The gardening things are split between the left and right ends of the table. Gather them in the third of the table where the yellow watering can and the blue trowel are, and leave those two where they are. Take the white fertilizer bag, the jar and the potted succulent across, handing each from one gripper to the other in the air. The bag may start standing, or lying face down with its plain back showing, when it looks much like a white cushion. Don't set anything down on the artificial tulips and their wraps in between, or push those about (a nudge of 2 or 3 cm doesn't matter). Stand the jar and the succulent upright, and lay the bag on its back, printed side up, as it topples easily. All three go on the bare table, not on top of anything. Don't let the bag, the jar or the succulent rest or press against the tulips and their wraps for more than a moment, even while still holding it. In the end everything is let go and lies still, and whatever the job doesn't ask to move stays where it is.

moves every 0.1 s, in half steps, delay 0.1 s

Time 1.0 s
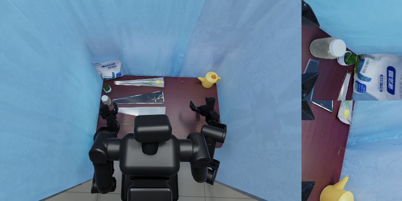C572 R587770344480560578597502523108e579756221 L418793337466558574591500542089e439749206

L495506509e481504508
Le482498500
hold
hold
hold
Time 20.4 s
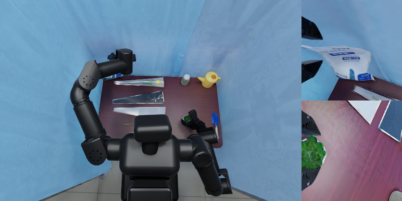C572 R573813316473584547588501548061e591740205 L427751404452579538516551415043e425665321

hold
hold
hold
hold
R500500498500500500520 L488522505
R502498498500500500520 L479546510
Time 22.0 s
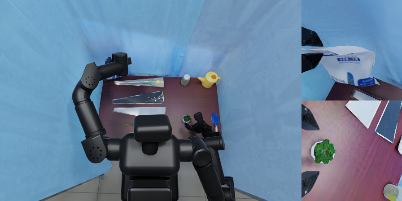C572 R577798309474584547587500549080e590732196 L417767408452579538517551416015e422676323

L502500496500500498487
L502500498498500498487e506490499
L502500498498500500487e508490501
hold
hold
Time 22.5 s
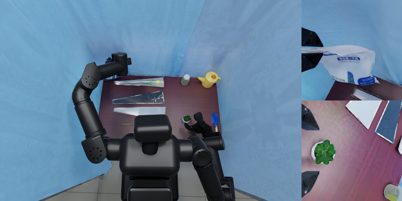C572 R577799308473584547587500549080e590732196 L417767407452579537517550415014e422675323

hold
hold
hold
hold
hold
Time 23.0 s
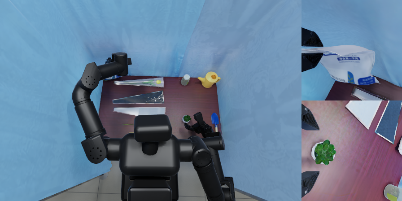C572 R577798308473584547587501548080e590732196 L418767407452579537517550415014e423675323

hold
hold
hold
hold
hold
hold
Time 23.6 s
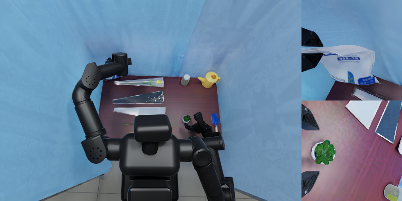C572 R577798308473584547587501548080e590732196 L418767407452579537517550415014e423675323

hold
hold
hold
hold
hold
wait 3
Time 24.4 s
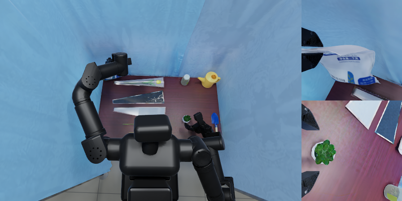C572 R577798308473584547587501548080e590732196 L418767407452579537517550415014e423675323

hold
hold
hold
hold
hold
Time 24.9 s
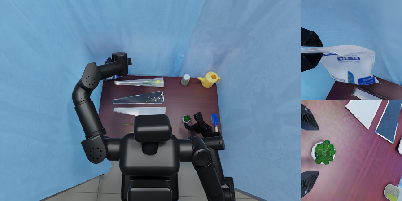C572 R577798308473584547587501548080e589730195 L418767407452579537517550415014e423673323

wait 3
R502490498502498500500 L513480489
R504478496506498497500 L524460476
R504468500516496494500 L547424465504502498490
R500464502522494494500 L560402458504504498490
R500464502525494492500 L589410465505514493490
R499462508531494489500 L608426474509524491490
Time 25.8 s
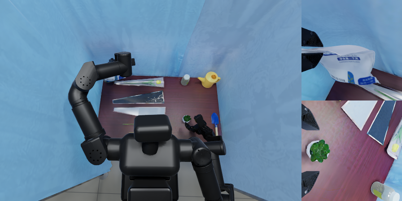C572 R577789310474576559585488552080e585723189 L430752396455580539515550415014e422665320

R497464508531492485500e491432465 L622448474513532489490e504460483
R497464506530492481500e507430473 L624460474515534491490e507470487
R492464505530490479500 L626470472521538492490
R493464507530492479500 L629482465525540492490
R497462508528492479489e515456492 L624498454525538490490
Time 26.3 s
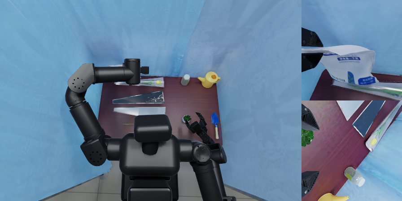C572 R576778314480560577577460550080e582711182 L459743390474576560496561421014e422660318

R499460510528490477489e530456499 L618504452529538489490e508530515
R499460508528488473485 L612506453531538487490e509520511
R503458508528488475490 L606506454533538487490
R507456509528488475487e523480506 L600512450533536483490
R513456511528488473490e529482509 L601518444530536481490
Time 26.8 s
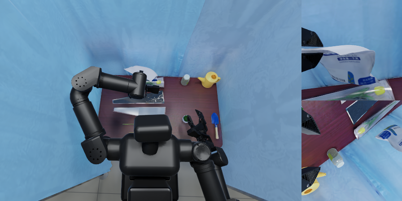C572 R576765318484540590560432541063e584705181 L488743378506555583481582447014e424669322

R511458509528482475490 L601518442530534481490e532534517
R515458509528482475494 L603514444530534477490e538542518
R521458512528482477500 L607510445530536475490
R521456514528478479500 L609512445528534473490
R526460518528476481500 L619510444522534474490
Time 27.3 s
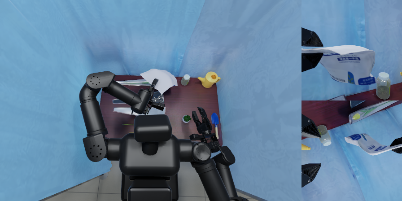C572 R579753320476520595538412528052e592704184 L515746365541525588488597478014e432682326

R526462522529476483500 L622504452520532474490e537590507
R521470526525478488500 L621494462516528476490e534586503
R513476531521478492500 L619496466508524479490
R503486532514486495500 L598486476506520483490
R497492532508492497500 L571484487505514489490e522530496
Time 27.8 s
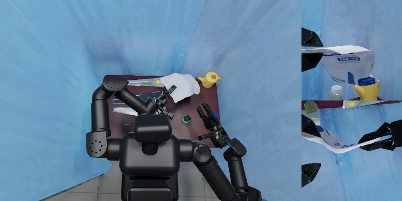C572 R583745326458503591524404514052e604709194 L545746354566503575504600492014e443698328

R494496517 L532490499504506496490e500530496
R499500506 L510490499
L500488504
L502486504
L502486504
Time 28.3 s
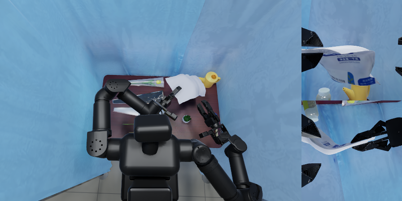C572 R583744329456501590523403512052e607711197 L551747353569501572505600493014e445701328

L502486502
L500490502
L500494500
L502496500
hold
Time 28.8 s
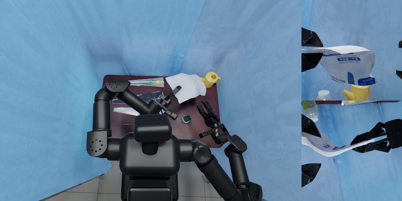C572 R583744329456501590523403512052e607711198 L551745354569500572507600494014e445701328

hold
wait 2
R484504524500502502500
R470510547500502504500
R453504575
R447500594
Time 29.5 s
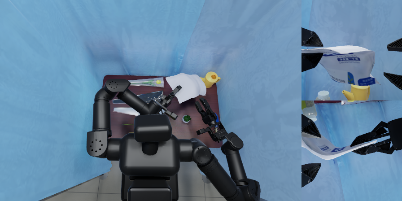C572 R580746336458501591524404512052e609715201 L552745354569499572507600494014e445701328

R455492573
R468490545
R486496523500500502460
R493496509500500502460
R498498502500500502460
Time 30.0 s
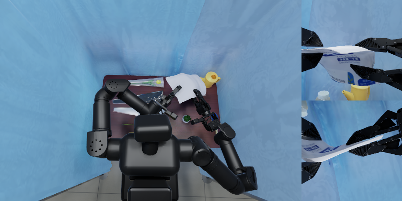C572 R573745349457499590525404511024e614722212 L551745354569500572507600494014e445701328

R498500500500500500476
R498500500500500500480
R498500500500500500482
R498500500500500500482
R498500500500500500482 L500500498500500500529
L498500496500500500529
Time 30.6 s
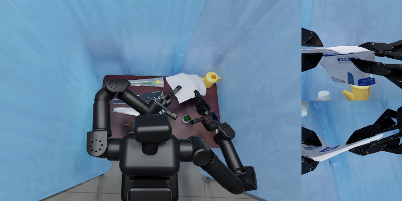C572 R572745349457499591526404511018e614722212 L551745354569499572507600495017e444702327

L493502491498500500524
R500496500 L485510487498500502510e480526496
R502494500 L452516458e455546490
R502496502 L421520427494498505500
R508498499494502503490 L404510417492500505500
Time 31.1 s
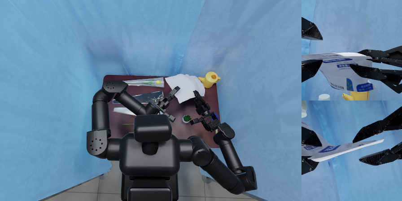C572 R572746349457500590525404512018e614722211 L546742348569496572509600497042e439706326

R514498499486502503490 L394496424494500505500
R525500494471506509490 L413488450494500505500e421522477
R535502491459510514490 L435488470494500505500e436508480
R535502489458512518490 L463498488
R531500491458514520490 L485512495496498504500
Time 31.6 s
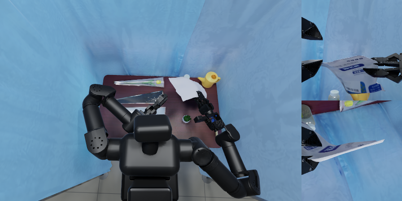C572 R578748348462519590535413534018e613717207 L526736334569496572509600496042e423711322

R527502491460518524490 L494516499496498504500
R523502492462522526490 L496518498494500505500
R517504492464524528490 L496518498494500505500
R512502495469526529490 L494518499497500506500
R510500497475528531490 L496514498
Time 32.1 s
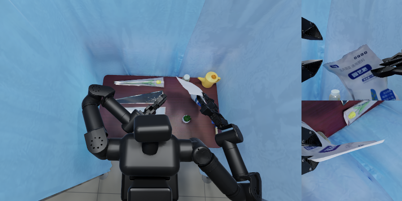C572 R586751346472545585564442551018e612715204 L526737334569497572509600495042e422711322

R510500499477528530490 L498508498
R510502501481532532490 L498504500
R510500503485534534490e484562526
R506502503489534535490
R509500505493534537490
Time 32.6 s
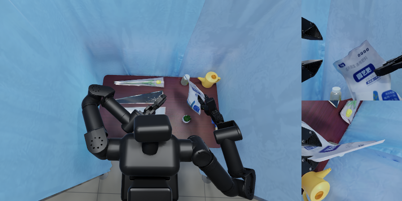C572 R590756344483556581592480533018e608727209 L525738334569499572507600494042e422711322

R506504503496534539490
R511508505496536539490
R513512505500536538490
R511510505504536540490
R508518501504536542490
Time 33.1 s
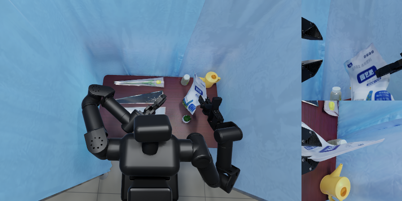C572 R593760343491556583599511504018e595744215 L525738334569499572507600494042e422711322

R508520501506536544490e431530489
R512524501508536543490e435512472
R510532495508534543490
R507538493510532543490
R510534495514532543490e423498467
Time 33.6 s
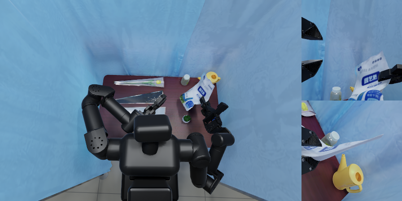C572 R597766342500549587585546474018e576752211 L525738334569499572507600494042e422711322

R512538495518532542490e455476450
R509546493518528540490
R505558489518524540490
R509556491520524540490e497472466
R511574491522524538490e500482478
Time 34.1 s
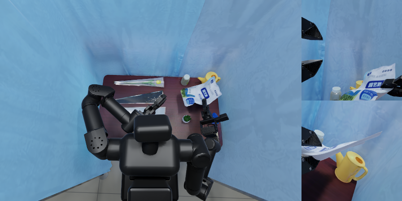C572 R603776341511535593554577465018e564749203 L525738334569499572507600494042e422711322

R511588491523520534490
R501584494514512523490
R500566498507506513490e515506511
R496528504507502505490e520500504
R494506505
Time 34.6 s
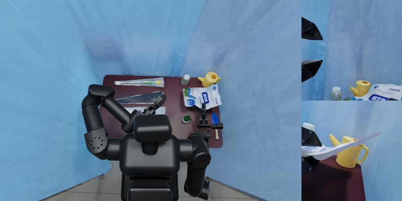C572 R606795339518526595531590469018e564748202 L525738334569499572507600494042e422711322

R492494505
R496492504
R496492504
R496492504
R496496502
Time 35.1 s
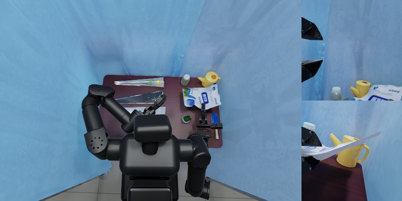C572 R606795339518525595531590470018e565748202 L525738334569499572507600494042e422711322

R498496502
hold
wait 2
R496532504502502500490
R493566507506506497490
R490576505502506500490
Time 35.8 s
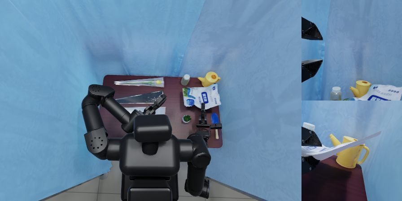C572 R605801340520522596533590472018e565749204 L525738334569499572507600494042e422711322

R491564507500504502490e518514522
R498532504e527504511
R494514503
R496502500
hold
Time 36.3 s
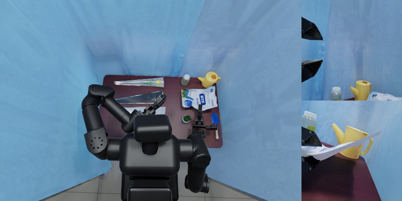C572 R604808341521522595531591472018e565752208 L525738334569499572507600494042e422711322

hold
R500504498500500500517
R500508498500500500517
R499510494500500500522
R497510490498500500513e537488492
R493510471498502500507e542476478
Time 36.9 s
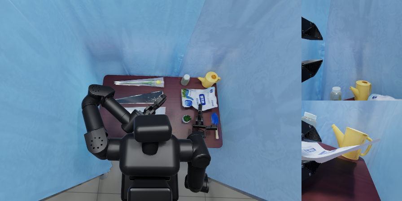C572 R605808341522520595531591474037e566751207 L525738334569499572507600494042e422711322

R481510452
R475504428
R479494412e508444439
R481474409e520428432
R480456416494498501500
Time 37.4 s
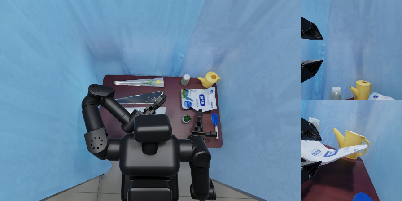C572 R602804327523519596531591474041e571742197 L525738334569499572507600494042e422711322

R486452439
R496456456
R500478476e529462483
R503500486e528482495
R493512495
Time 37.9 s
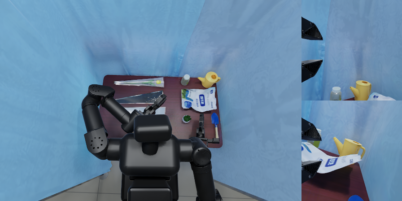C572 R600793317523520595531591474041e574729187 L525738334569499572507600494042e422711322

R497510494
R497510494
R498510496
R500508496
R500506498
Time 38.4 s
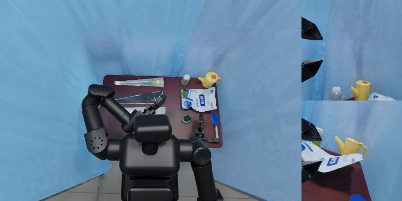C572 R599794317522521595531591473041e576728187 L525738334569499572507600494042e422711322

hold
hold
hold
hold
hold
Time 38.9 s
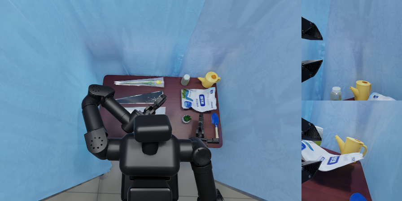C572 R599794316522521595531591473041e576728187 L525738334569499572507600494042e422711322

hold
hold
hold
hold
hold
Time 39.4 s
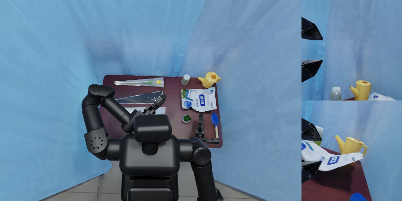C572 R599794316522521595531591473041e575728187 L525738334569499572507600494042e422711322

hold
hold
hold
hold
hold
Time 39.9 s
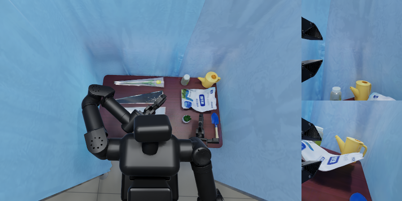C572 R599794316522521595531591473041e575728187 L525738334569499572507600494042e422711322

done
